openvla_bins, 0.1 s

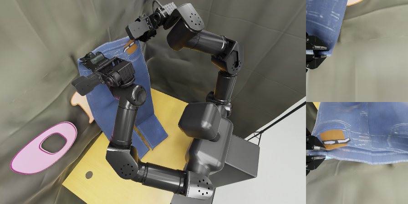R -85 -310 682, -60 -2 80, -43 -84 -34, 9. L -275 -168 589, -78 -35 51, -15 -69 -71, 9. Camera 1309, 0 -57 -82

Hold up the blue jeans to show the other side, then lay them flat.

118 127 119 136 116 126 0 125 130 117 127 126 121 0
